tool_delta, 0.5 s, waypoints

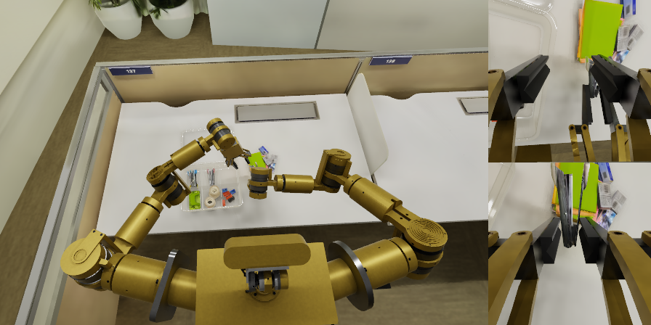R 63 1189 551, 5 82 57, 89 -30 35, 22. L -15 1151 597, 25 96 8, 91 -26 32, 51. Camera 1266, 0 89 47, 100 1 0

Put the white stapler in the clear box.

R499498499500500500478 L466550513494502499501
